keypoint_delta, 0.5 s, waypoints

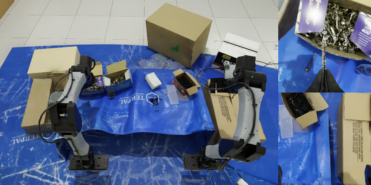R 389 684 468, 0 88 48, 100 1 -2, 98. L -316 827 588, -24 91 34, 85 3 53, 3. Camera 988, -1 84 54, 100 1 0

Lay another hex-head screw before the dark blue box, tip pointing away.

R500500500500500500500500500 L472546450550505496552506518
